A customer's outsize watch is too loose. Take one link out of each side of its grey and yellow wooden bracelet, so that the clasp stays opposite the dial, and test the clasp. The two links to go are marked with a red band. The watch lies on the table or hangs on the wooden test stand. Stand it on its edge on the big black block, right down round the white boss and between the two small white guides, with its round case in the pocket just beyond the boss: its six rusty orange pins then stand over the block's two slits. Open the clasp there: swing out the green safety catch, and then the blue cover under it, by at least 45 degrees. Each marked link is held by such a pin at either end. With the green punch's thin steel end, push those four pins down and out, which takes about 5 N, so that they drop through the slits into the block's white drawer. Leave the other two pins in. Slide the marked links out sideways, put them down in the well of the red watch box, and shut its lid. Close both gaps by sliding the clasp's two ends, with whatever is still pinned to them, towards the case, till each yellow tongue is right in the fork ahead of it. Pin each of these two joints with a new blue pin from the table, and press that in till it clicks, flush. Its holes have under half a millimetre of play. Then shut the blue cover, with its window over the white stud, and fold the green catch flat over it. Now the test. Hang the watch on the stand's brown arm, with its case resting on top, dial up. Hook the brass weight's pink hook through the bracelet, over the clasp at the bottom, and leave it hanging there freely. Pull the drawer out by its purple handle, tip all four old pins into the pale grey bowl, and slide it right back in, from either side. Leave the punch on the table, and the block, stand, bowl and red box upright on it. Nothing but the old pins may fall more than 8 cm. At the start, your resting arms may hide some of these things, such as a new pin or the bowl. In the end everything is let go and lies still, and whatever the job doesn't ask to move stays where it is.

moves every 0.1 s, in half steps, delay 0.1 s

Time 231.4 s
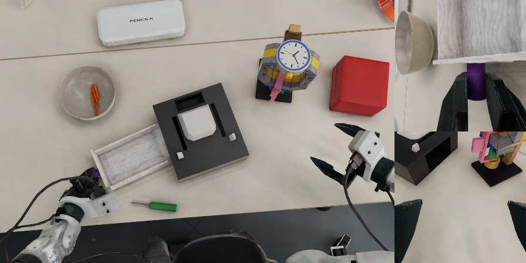C576 R562708293430546555563501578082e585655239 L444728282520560577528572437016e426663221

L503496505
L504498503
hold
hold
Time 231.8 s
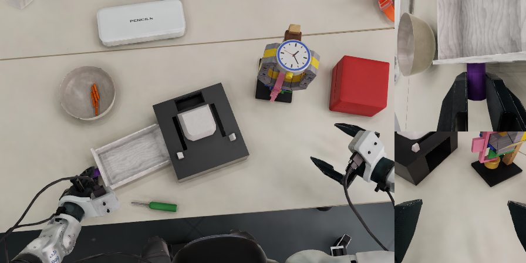C576 R562708293430546555563501578082e585655239 L444728282520560578528573437016e426663221

hold
L505500511500506500490
L505500519500510500490
L505500525500512500490
L503500525500512500490
L519500523500506500490
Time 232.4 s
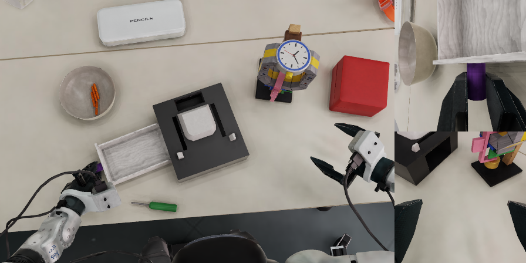C576 R562708293430546555563501578082e585655239 L446728286526559576524573436016e426666222

L533500523
L561500525
L575498529
L580498531
